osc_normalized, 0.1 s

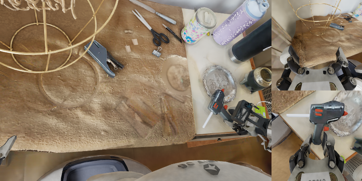R 271 -395 32, 43 33 -84, 79 -58 18, 33. L 251 339 154, 92 -28 -27, -29 -96 1, 126. Camera 148 188 719, 30 -32 -90, -10 -95 30

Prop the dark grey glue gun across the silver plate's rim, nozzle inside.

[0.011, -0.005, -0.022, 0.000, 0.000, 0.010, 1.00, 0.000, 0.000, 0.000, 0.000, 0.000, 0.000, -1.00]
